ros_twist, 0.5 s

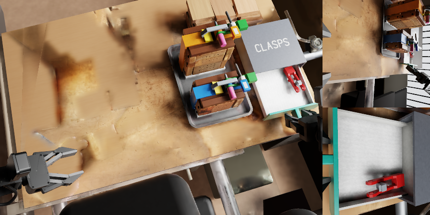R 262 -498 43, 57 -2 -82, -4 -100 0, 46. L 284 142 136, 9 -86 -50, -100 -10 0, 50. Camera 118 -40 932, 30 -8 -95, -27 -96 0

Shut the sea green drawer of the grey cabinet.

right_twist: {linear: {x: 0.106, y: -0.004, z: 0.001}, angular: {x: 0.00, y: 0.00, z: 0.00}}
right_gripper: {position: 0.045}
left_twist: {linear: {x: 0.000, y: 0.000, z: 0.000}, angular: {x: 0.00, y: 0.00, z: 0.00}}
left_gripper: {position: 0.050}
